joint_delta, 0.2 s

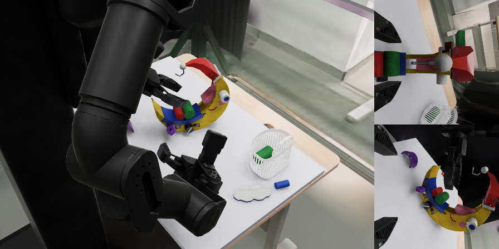R joints 44 -23 4 -92 -16 -12 54, 131 -118 103, 35 86 -37, 73 -50 -46, 106. L joints 16 41 -54 -118 27 14 38, 257 48 131, 73 -31 -60, -39 -92 -1, 73. Camera -320 -720 898, 45 58 -68, 79 -61 0

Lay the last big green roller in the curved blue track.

R500500500500500500500501 L514514498480498499505501
